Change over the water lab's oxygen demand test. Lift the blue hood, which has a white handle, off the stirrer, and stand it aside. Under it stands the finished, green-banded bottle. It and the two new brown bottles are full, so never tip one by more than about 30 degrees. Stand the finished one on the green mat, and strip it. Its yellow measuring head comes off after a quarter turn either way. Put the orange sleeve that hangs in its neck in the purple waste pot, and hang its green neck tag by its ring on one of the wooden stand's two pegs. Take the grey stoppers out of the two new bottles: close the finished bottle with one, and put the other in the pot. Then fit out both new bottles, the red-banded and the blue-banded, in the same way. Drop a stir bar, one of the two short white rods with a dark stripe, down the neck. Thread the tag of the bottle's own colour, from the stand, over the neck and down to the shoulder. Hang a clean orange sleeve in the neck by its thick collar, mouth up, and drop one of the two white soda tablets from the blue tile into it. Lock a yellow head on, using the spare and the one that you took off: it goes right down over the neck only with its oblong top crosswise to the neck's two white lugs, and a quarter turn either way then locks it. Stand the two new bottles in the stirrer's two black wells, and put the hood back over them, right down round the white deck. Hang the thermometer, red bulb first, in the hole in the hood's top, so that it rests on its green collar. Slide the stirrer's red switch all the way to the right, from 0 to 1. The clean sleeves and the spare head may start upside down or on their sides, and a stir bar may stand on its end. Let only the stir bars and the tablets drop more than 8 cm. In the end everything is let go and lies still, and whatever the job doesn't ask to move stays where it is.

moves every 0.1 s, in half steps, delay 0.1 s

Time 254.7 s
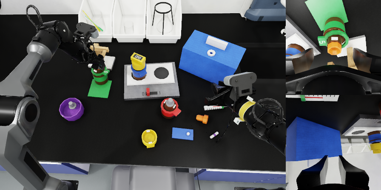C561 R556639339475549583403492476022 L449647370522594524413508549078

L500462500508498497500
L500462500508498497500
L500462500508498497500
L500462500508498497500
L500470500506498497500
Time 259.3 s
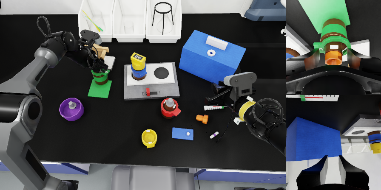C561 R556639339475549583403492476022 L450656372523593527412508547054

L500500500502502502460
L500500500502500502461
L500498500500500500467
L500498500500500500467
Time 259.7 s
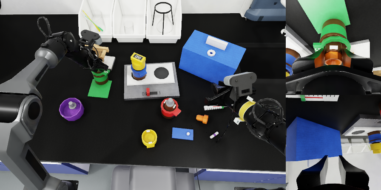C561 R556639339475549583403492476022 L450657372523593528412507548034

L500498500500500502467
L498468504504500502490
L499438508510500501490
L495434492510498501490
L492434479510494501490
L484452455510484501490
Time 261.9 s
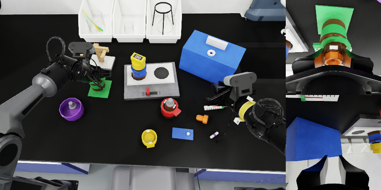C561 R556639339475549583403492476022 L448651359503587549400500505034

L500516520508502503490
L500514520508502503490
L500508518508502503490
L499506514506504503490
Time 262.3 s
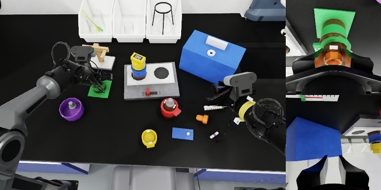C561 R556639339475549583403492476022 L448655360502587550400500504034

L499504510504504504490
L499508508
L498512504500504504490
L498514502
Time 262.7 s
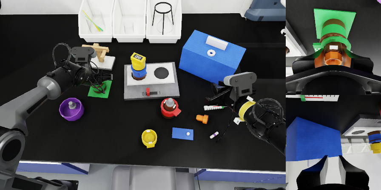C561 R556639339475549583403492476022 L448656360502586550400500504034

L498514502
L498514502
L498514502
L498514502
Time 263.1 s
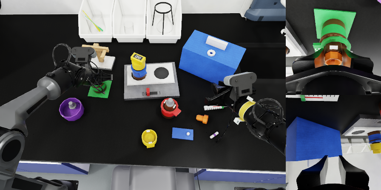C561 R556639339475549583403492476022 L448656360503586551400500505034

L496514502
L496514502
L498514502
L498514502
L498514502
L498514502
L498514502
L498512502
L496514502
L496512500
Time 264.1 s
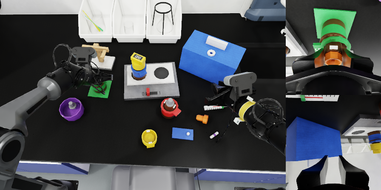C561 R556639339475549583403492476022 L449656360503586551400500505034

L496512500
L496512500498500502514
L496512500498500502513
L496512500498500502511
L496504502
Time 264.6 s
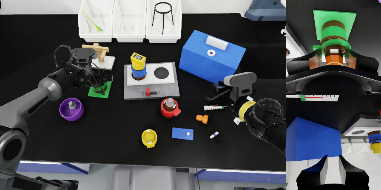C561 R556639339475549583403492476022 L449657360503586551400500506045

L496504500
L496504500
L498480498500500502500
L500458498502502502500
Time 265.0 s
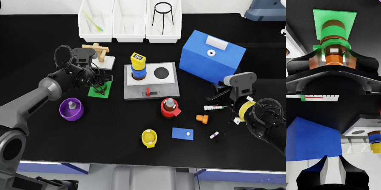C561 R556639339475549583403492476022 L449657360503586551400500506046

L499438492
L499422490
L501410488490504501500
L503410484476508500500
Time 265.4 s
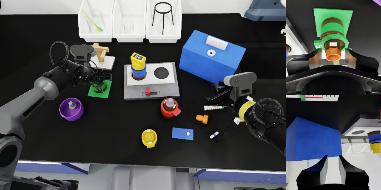C561 R556639339475549583403492476022 L448651359502587550400498506046

L495430484464516501500
L485456485458522502500
L486478497464526503500
L497482506472528502500
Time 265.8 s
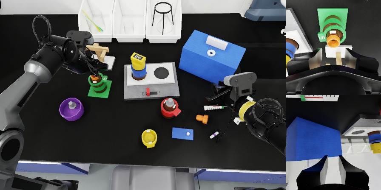C561 R556639339475549583403492476022 L448641358504594534401499515046

L507496511484522499500
L511510511492516499500
L508508503496508496500
L504498500
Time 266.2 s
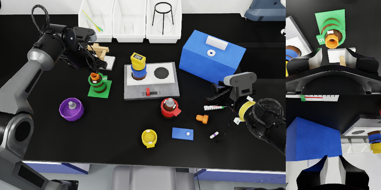C561 R556639339475549583403492476022 L448643360506597524403499526046

L504488498
L502486498
L502486498
L502486496
L502486496
L504486496
L504486496
L502486496
L502486496
L502486498
L502486496
L502486496
L504486496
L502486496
L502486496
L502486496
L502486496
L502486496
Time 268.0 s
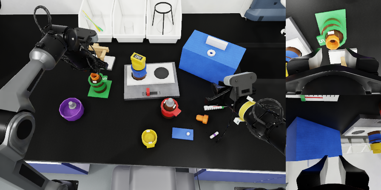C561 R556639339475549583403492476022 L448644360506597524404499527046

L502486496
L502486498
L502488498
L500490498
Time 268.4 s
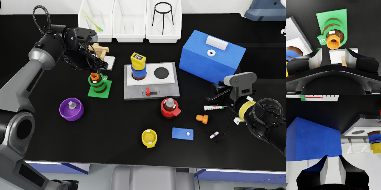C561 R556639339475549583403492476022 L449644360507597524404501527046

L500490496
L500490496
L504502498
L508512499
L506520501
L504524504
L504522502
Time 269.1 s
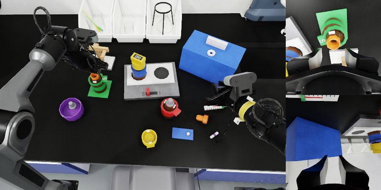C561 R556639339475549583403492476022 L449645360508597524404501527046

L504522502
L504522502
L502522502
L502522502
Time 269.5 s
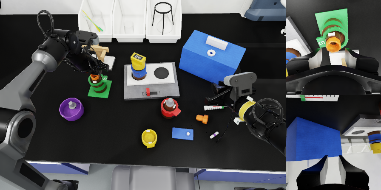C561 R556639339475549583403492476022 L449648361508597525404501527046

L502520502
L502514502
L502510500
L502506500
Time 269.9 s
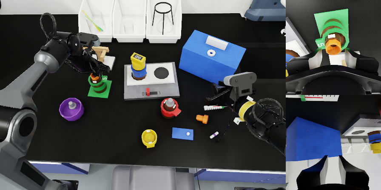C561 R556639339475549583403492476022 L449650361507597524404501527046

L502504500
L502504500
L502504498
L502504500
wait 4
L502502498500500500460
L502502498500500500460
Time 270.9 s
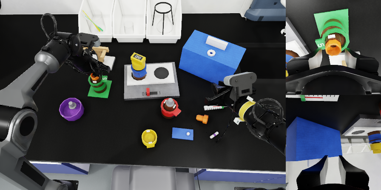C561 R556639340475549583403492476022 L449651361508597524404501527038

L500502498500500500469
L500502498500500500470
L502502498500500500470
L502502498500500500470
L500484498
L500468498
L500460498
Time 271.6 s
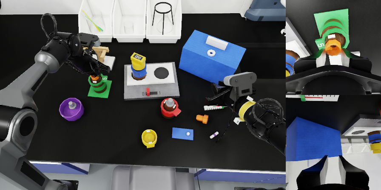C561 R556639340475549583403492476022 L449650361508597524404501527031

L500456498
L500458498
L500458498
L500466498
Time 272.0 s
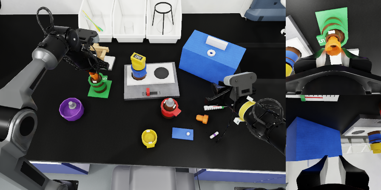C561 R556639340475549583403492476022 L449646362507597524404501527031

L500476496
L500482496
L500484496
L500484496
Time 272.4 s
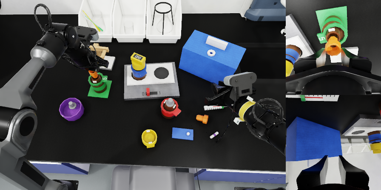C561 R556639340475549583403492476022 L449644362507597524404501527031

L500486496
L500486496
L500486496
L500486496
L500486496
L500488498
L500492500
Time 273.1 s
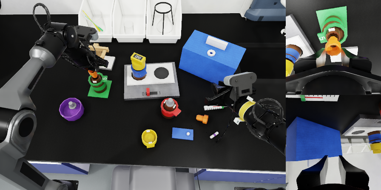C561 R556639340475549583403492476022 L449643361508597524404501527031

L500496500
hold
hold
L485482487502490500490
L469468473504480500490
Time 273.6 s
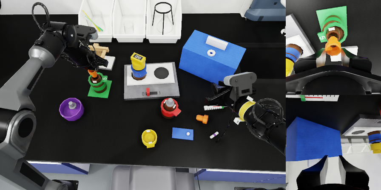C561 R556639340475549583403492476022 L449642361508597524404501527031

L446468441510456495490
L428478416515438493490
L444494439512450495490
L468500477508472499490
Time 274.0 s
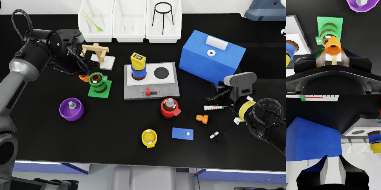C561 R556639340475549583403492476022 L442636351505595531400504505031

L486508503504490502490
L493512509
L495512509
L495512509
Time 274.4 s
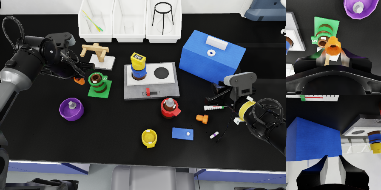C561 R556639340475549583403492476022 L440635349503594533400505497031

L495512509
L495512509
L495512509
L495512509
L495510507
L496510504
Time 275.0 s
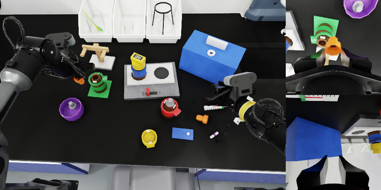C561 R556639340475549583403492476022 L440635349503594534400504496031

L498510502
L498508502
L498508502
L498508502
L498508502
L498508502
L498508502
L498506502
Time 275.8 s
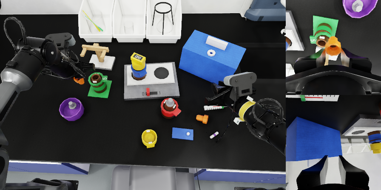C561 R556639340475549583403492476022 L439636349502594534400504496031

hold
hold
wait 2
L476516456500480500490
L454534414500458498490
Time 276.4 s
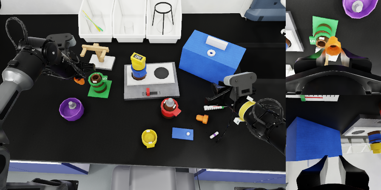C561 R556639340475549583403492476022 L439637349502594534400503496031

L436550389492438501490
L428554392484428503490
L435558429480430504490
L442560459478434504490
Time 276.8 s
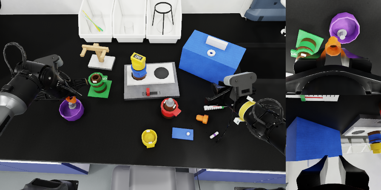C561 R556639340475549583403492476022 L430645334491596528407502465031

L462564481484456503490
L475572490488474503490
L487568493492488503490
L491562495494494503490
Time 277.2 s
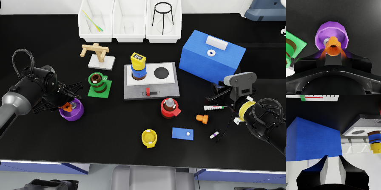C561 R556639340475549583403492476022 L424654331485597520418499443031

L493550493494498503490
L493544489494500503490
L495538492494500503490
L497536494494500503490
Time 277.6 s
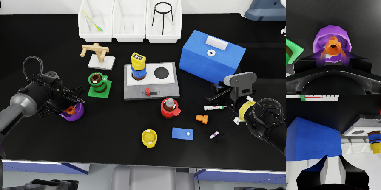C561 R556639340475549583403492476022 L424661331486597520418500442031

L497526494494498503490
L495516492494498505490
L495510488492500505490
L495510488492500503490
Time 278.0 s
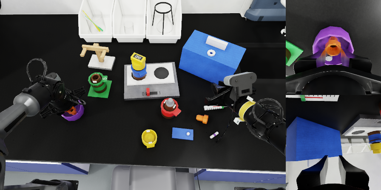C561 R556639340475549583403492476022 L424664332485597521419500441031

L495510488492500503490
L495510486492500503490
L497510486492500503490
L497510488492500503490
L495510488492500503490
L495510488492500503490
L495510488492500503490
L497510486492500503490
L497510486492500503490
L495510488492500503519
L497510488492500503519
L497510488492500503516
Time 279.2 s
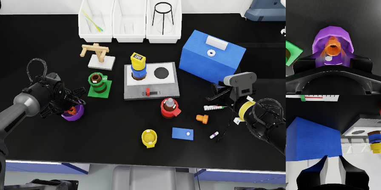C561 R556639340475549583403492476022 L424664332485597520419500441040

L497506488494500503500
L495506488494500503500
L495506488494500503500
L497506488494500503500
L499484490
L503464490496502502500
L505446490
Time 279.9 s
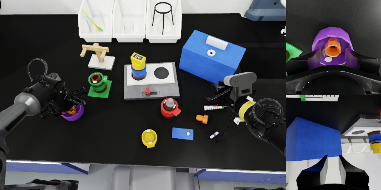C561 R556639340475549583403492476022 L424664332485597520419500441048

L507436489
L522430516506498503500
L534426541514494505500
L527446536512494503500
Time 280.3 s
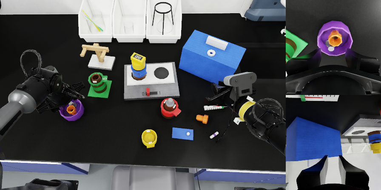C561 R556639340475549583403492476022 L426654334484596522419500441048

L511472515506494503500
L498494498
L495500494496498504500
L495500494494500505500
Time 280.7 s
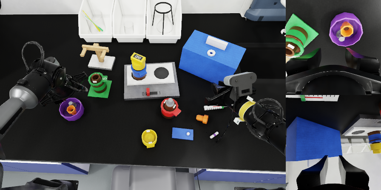C561 R556639340475549583403492476022 L429649338484595528421504439048

L497500494496500504500
L495498494
L495498494
L495498494
L495498494
L495498494
L495498494
L497498494
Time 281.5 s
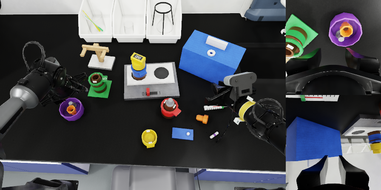C561 R556639340475549583403492476022 L429649338483595527421503439048

L498498496
hold
hold
hold
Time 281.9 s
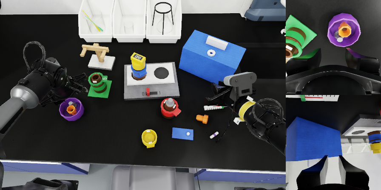C561 R556639340475549583403492476022 L429649338482595526421502439048

L508480525507496505534
L519462551513490511534
L549452576522486518520
L572450586526486522500
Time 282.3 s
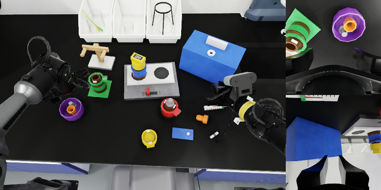C561 R556639340475549583403492476022 L431645343478593530422502437081

L579470577526488524500
L574486564524488524500
L555508551522490520500
L540518547520492516500
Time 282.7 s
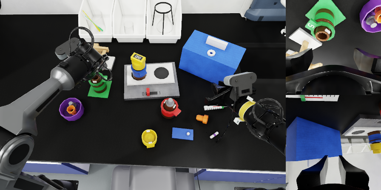C561 R556639340475549583403492476022 L445642356467585540425502433082

L513526533513492513500
L498528524509494509500
L489514515507498505500
L489500507504500504500
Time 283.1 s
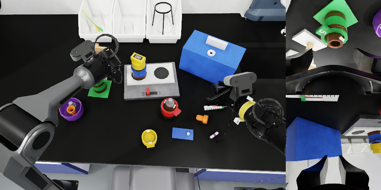C561 R556639340475549583403492476022 L449649361460581543428502430082

L488490501
L486488501
L486488499
L486488499
L486488499
L486488499
L486488499
L488488499
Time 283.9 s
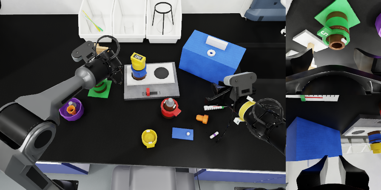C561 R556639340475549583403492476022 L449650361461581543428502431082

L490490499
L494492499
L494492499
L494492499
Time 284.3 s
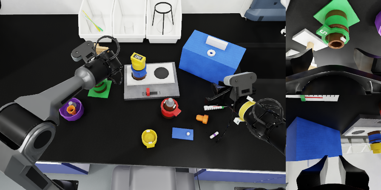C561 R556639340475549583403492476022 L449649361460580544428502431082

L494492499
L496492498
L494494499
L496494498
L496494498
L496496498
L496496498
L496496498
L496494498
L496496498
L496496498
L496496498
L496496498
L496496498
L498498498
hold
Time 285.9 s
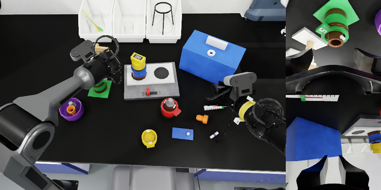C561 R556639340475549583403492476022 L448648361460580544428502431082

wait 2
L500518502
L500532504
L503532506
L503536508
